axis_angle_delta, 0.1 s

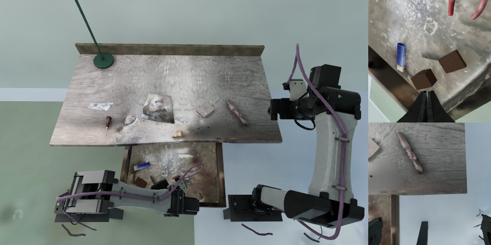R 275 -400 298, 45 -1 -90, 0 -100 1, 90. L 64 41 28, 46 24 -85, -74 -41 -52, 1. Camera -80 -41 877, 47 -2 -88, 0 -100 2

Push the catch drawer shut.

right position: 0.0 0.0 0.0; rotation: 0.74 -0.50 0.44 0.1
left position: -2.0 -0.4 1.2; rotation: -0.34 -0.80 -0.50 6.9; gripper: 0.1
